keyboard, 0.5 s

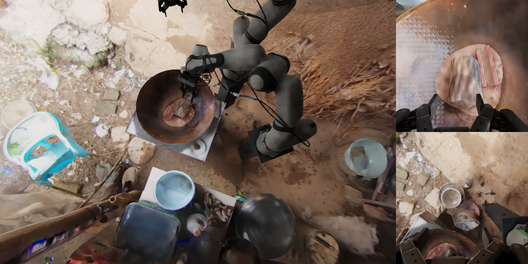R -133 911 860, 0 100 0, 97 0 26, 89. L -71 1241 495, -26 74 -62, -85 12 51, 66. Camera 1413, 0 98 20, 100 0 0

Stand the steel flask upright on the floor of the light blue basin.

L> a1 s1
